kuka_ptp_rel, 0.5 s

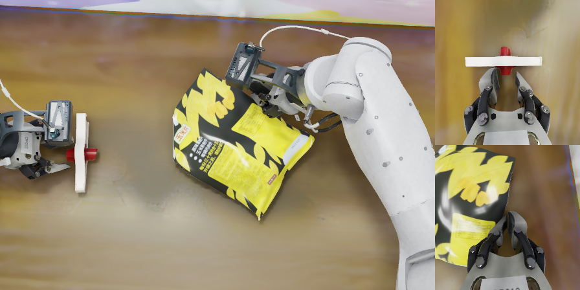R joints -25 -70 31 -52 -29 -46 62, 590 -60 27, 18 56 -81, 95 -31 0, 0. L joints -8 -41 47 -74 39 -49 16, 464 264 17, 7 -62 -79, -99 -11 1, 34. Camera 178 -16 1055, 30 2 -96, 6 -100 0

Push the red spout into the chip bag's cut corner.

R: PTP_REL {A1 0.13, A2 3.31, A3 0.07, A4 -2.51, A5 -5.20, A6 -5.44, A7 -6.23}
R: GRIP(34.0)
L: PTP_REL {A1 -0.19, A2 -0.09, A3 0.42, A4 -0.02, A5 -0.06, A6 0.36, A7 0.26}
L: GRIP(0.0)
